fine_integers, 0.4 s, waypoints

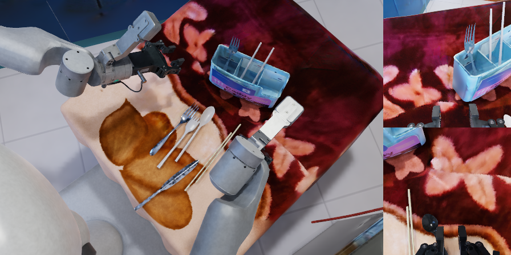R 471 -102 138, 45 9 -89, 21 -98 0, 16. L 451 187 169, 85 -10 -52, -10 -99 3, 32. Camera 218 -186 1020, 18 23 -96, 79 -61 0
47057,-10176,13787,-29916,-3106,-7241,1597,45071,18663,16867,26741,-1049,14956,3240

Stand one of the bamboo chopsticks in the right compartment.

48924,-2032,5231,-30823,-3991,-2340,1531,40885,22460,17016,28541,-2933,11000,3318
